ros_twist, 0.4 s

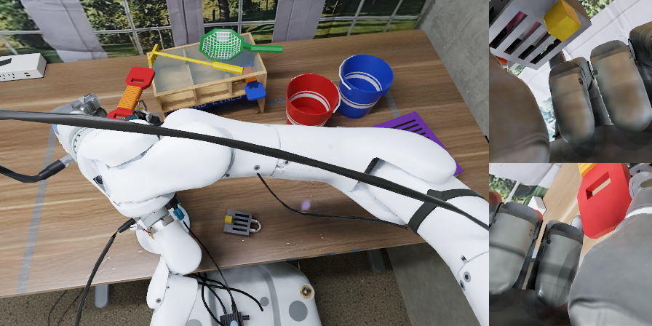R 519 184 302, 84 -29 -47, -33 -95 0, 48, tips -62 -133 235, -58 -194 236, -23 -143 136, -2 -144 133, 17 -150 125. L 564 152 218, 90 -44 -5, 44 90 -2, 52, tips -83 133 221, -85 199 222, -45 148 126, -24 151 123, -4 157 116. Camera 158 3 772, 46 -6 -89, -15 -99 -1

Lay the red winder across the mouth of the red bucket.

right_twist: {linear: {x: 0.000, y: 0.000, z: 0.000}, angular: {x: 0.00, y: 0.00, z: 0.00}}
right_gripper: {position: 0.000}
right_thumb: {thumb_x: 0.000, thumb_y: 0.000, thumb_z: 0.000}
right_index: {index_x: 0.000, index_y: 0.000, index_z: 0.000}
right_middle: {middle_x: 0.000, middle_y: 0.000, middle_z: 0.000}
right_ring: {ring_x: 0.000, ring_y: 0.000, ring_z: 0.000}
right_little: {little_x: 0.000, little_y: 0.000, little_z: 0.000}
left_twist: {linear: {x: 0.003, y: -0.002, z: -0.026}, angular: {x: 0.00, y: 0.00, z: 0.00}}
left_gripper: {position: 0.006}
left_thumb: {thumb_x: 0.000, thumb_y: 0.000, thumb_z: 0.000}
left_index: {index_x: 0.000, index_y: 0.000, index_z: 0.000}
left_middle: {middle_x: 0.000, middle_y: 0.000, middle_z: 0.000}
left_ring: {ring_x: 0.000, ring_y: 0.000, ring_z: 0.000}
left_little: {little_x: 0.000, little_y: 0.000, little_z: 0.000}
